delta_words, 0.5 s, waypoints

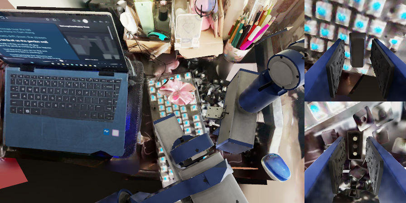R 160 566 105, -3 100 -6, 27 7 96, 22. L 40 570 24, 0 100 0, 39 0 -92, 29. Camera 592, -3 95 30, 100 3 0

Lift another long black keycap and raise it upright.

R left 1 down 12 near 1 tipaway 0 close 1 L tipaway 0 open 1
